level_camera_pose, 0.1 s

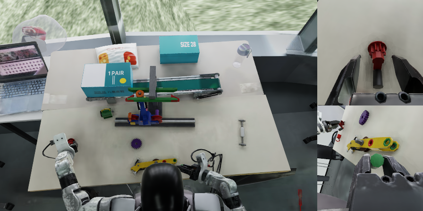R 75 1014 197, -84 38 38, 51 78 36, 17. L -432 1021 308, -26 75 60, 92 1 39, 46. Camera 1063, -1 90 45, 100 2 0
R519754299416538538551578536017 L392755327474575560592501539046

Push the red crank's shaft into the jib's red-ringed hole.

R519754299416538538551578536000 L393757328474576560592500539002
